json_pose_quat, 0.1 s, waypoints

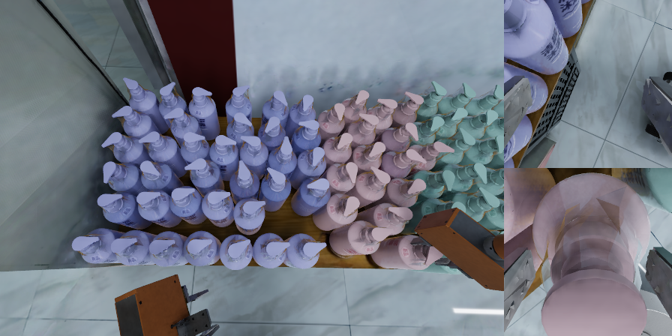R 448 -387 194, 0 1 -100, -72 -70 -1, 53. L 359 101 250, 16 -44 -88, -94 -34 0, 53. Camera 445 24 750, 36 -3 -93, -4 -100 2
{"right": {"position": [0.448, -0.387, 0.194], "rotation": [0.005, -0.921, 0.389, 0.000], "gripper": 0.053}, "left": {"position": [0.359, 0.101, 0.250], "rotation": [0.137, 0.795, -0.556, 0.200], "gripper": 0.053}}

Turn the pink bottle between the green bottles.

{"right": {"position": [0.448, -0.387, 0.188], "rotation": [0.001, -0.920, 0.393, 0.001], "gripper": 0.025}, "left": {"position": [0.361, 0.101, 0.252], "rotation": [0.139, 0.796, -0.554, 0.203], "gripper": 0.052}}
